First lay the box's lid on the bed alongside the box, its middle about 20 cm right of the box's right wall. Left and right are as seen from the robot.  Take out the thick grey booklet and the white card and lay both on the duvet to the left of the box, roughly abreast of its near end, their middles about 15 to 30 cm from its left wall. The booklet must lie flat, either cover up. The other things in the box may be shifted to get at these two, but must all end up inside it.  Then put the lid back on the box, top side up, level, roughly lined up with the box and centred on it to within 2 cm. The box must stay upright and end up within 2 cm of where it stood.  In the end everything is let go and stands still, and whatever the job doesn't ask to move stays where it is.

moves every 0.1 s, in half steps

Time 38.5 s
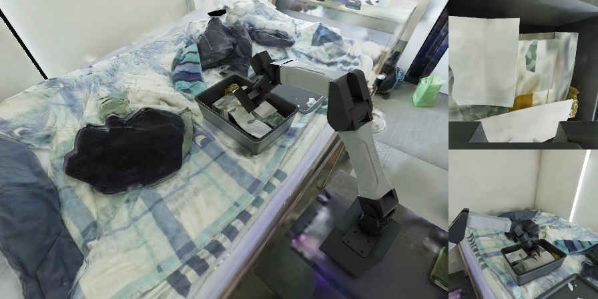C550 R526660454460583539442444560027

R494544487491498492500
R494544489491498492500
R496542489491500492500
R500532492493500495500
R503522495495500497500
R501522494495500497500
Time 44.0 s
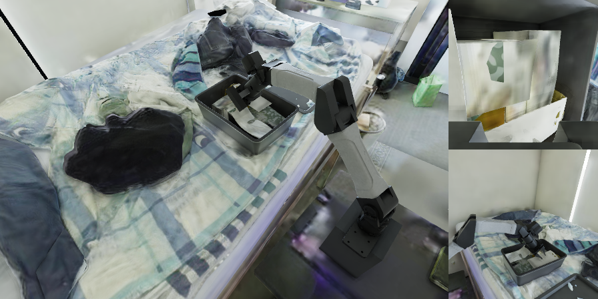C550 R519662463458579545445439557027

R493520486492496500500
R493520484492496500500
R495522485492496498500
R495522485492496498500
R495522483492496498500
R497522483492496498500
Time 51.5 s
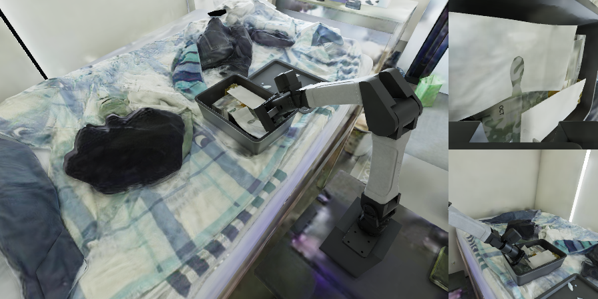C550 R538663442449571549451429551026

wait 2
R500502500
R498504502
R495506505
R492508509
R487508514
R484504517
R484500519
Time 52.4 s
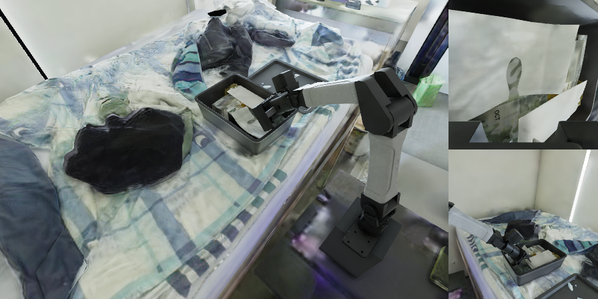C550 R536664444449571549450429550026

R484502519
R482502521502502502500
R479500522503502505500
R477500526505502507500
R474498529508502512500
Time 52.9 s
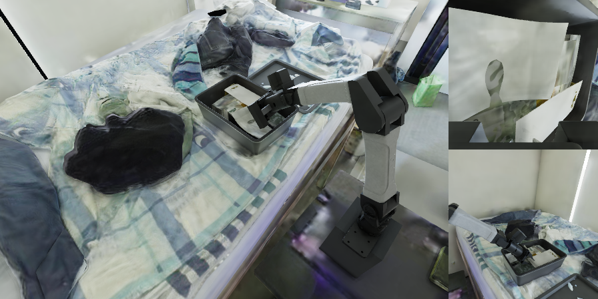C550 R532664448448568551451427548026

R479498522506502509500
R480498520508502512500
R480496520507502514500
R480494520507502514500
R485496515506502511500
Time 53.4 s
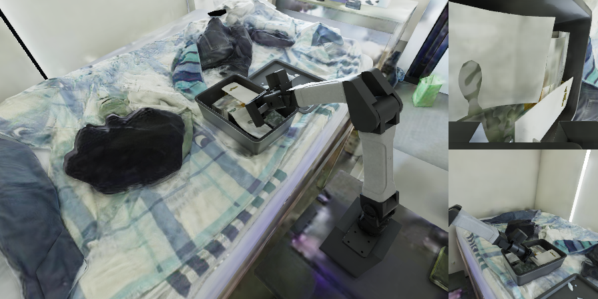C550 R529663452446563555455422544026

R483496515506500511500
R483494515506500511500
R481492515506500513500
R480492517506500513500
R481492513506500513500
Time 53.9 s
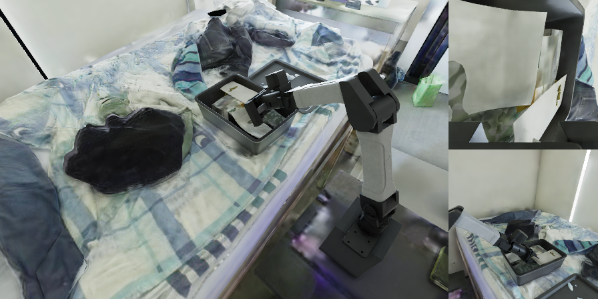C550 R528662454444559558458419541026

R484492509504500511500
R487494506502498509500
R489496502500498508500
R491498502498498508500
R492500500499498506500
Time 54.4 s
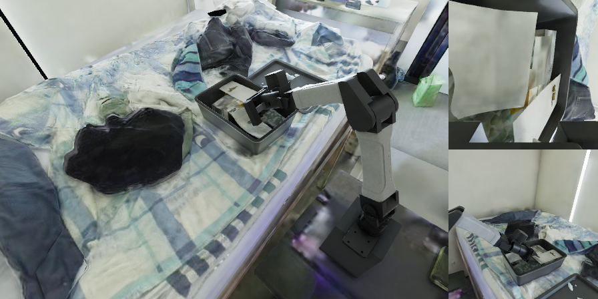C550 R526661455442556559460417539026

R494500501
hold
hold
hold
hold
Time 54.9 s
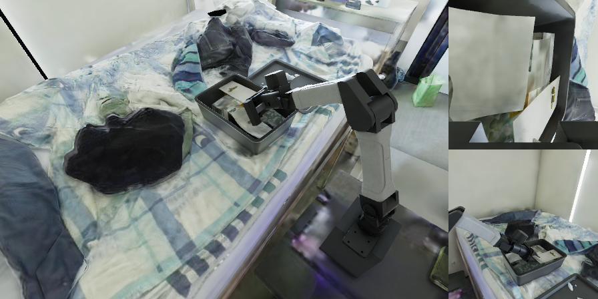C550 R526662455441556558461417540026

hold
R502498502502502502473
R500498502502502502473
R500494500507500507485
R502492500510500510491
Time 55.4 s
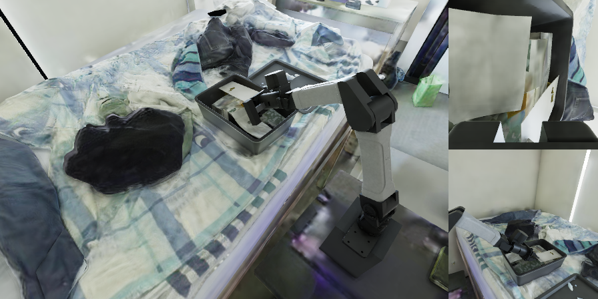C550 R525661455441555559462417539009

R502480498519500518491
R501466496526500525491
R504446489531498531492
R507426485534496535492
R516400471535492538493
